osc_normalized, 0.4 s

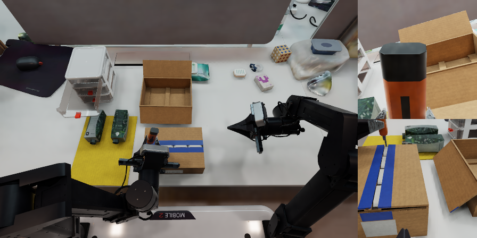R 298 -183 133, 7 98 -19, 100 -7 0, 0. L 249 76 145, 100 1 -3, 0 -96 -27, 24. Camera 0 -4 704, 50 -1 -86, -1 -100 1

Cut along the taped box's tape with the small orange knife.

[0.000, 0.000, 0.000, 0.000, 0.000, 0.000, 1.00, -0.002, -0.003, -0.042, 0.003, 0.003, 0.002, 1.00]
